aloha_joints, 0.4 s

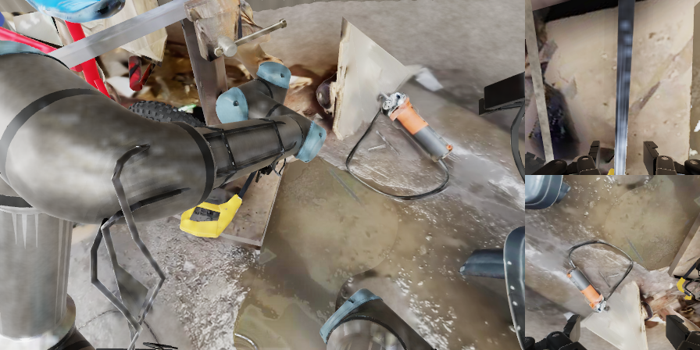R joints 44 -126 109 -94 -71 -42, 372 -341 525, 47 -1 -88, 0 100 -1, 88. L joints 53 -54 93 -108 -91 -194, 520 46 81, -30 21 -93, -40 -91 -7, 48. Camera 79 -2 850, 50 1 -87, 1 -100 -1
[0.924, -0.940, 1.619, -1.879, -1.584, -3.381, 0.55, 0.775, -2.199, 1.909, -1.644, -1.243, -0.734, 1.00]

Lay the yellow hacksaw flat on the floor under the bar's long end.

[0.922, -0.916, 1.644, -1.927, -1.576, -3.379, 0.09, 0.775, -2.199, 1.909, -1.644, -1.243, -0.734, 1.00]
